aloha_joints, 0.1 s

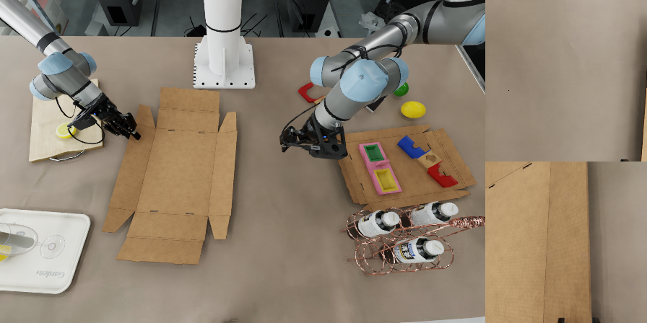R joints 27 -94 94 -13 96 89, 373 -335 25, 32 48 -82, -10 -84 -53, 30. L joints -48 -121 -97 -99 -128 -58, 521 209 161, 0 -21 -98, -2 -98 21, 87. Camera 855 -9 799, -43 7 -90, 6 100 5
[-0.835, -2.110, -1.693, -1.724, -2.235, -1.008, 1.00, 0.463, -1.646, 1.644, -0.229, 1.668, 1.548, 0.34]

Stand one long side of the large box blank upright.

[-0.835, -2.110, -1.693, -1.723, -2.235, -1.008, 1.00, 0.463, -1.645, 1.644, -0.229, 1.668, 1.548, 0.30]
